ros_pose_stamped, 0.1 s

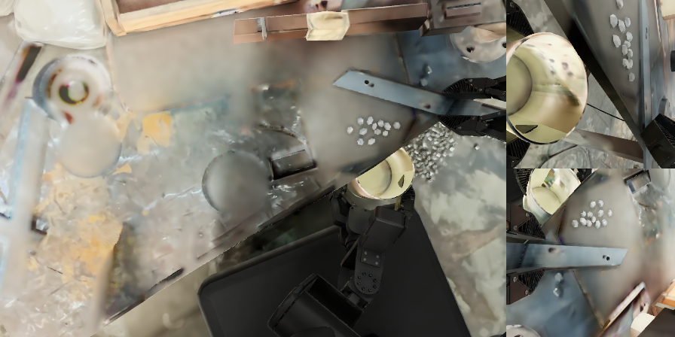R 279 -235 18, 37 53 -76, 82 -58 0, 36. L 227 -123 -100, 70 -53 -47, -61 -80 -1, 94. Camera 208 134 861, 9 -6 -99, -34 -94 2
right_pose: {position: {x: 0.2793, y: -0.2347, z: 0.0181}, orientation: {x: -0.834, y: -0.432, z: -0.306, w: 0.158}}
right_gripper: {position: 0.0355}
left_pose: {position: {x: 0.2268, y: -0.1228, z: -0.1003}, orientation: {x: 0.812, y: -0.275, z: 0.489, w: 0.162}}
left_gripper: {position: 0.0936}

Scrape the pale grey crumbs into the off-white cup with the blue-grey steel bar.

right_pose: {position: {x: 0.2810, y: -0.2361, z: 0.0150}, orientation: {x: -0.834, y: -0.432, z: -0.306, w: 0.157}}
right_gripper: {position: 0.0000}
left_gripper: {position: 0.0521}
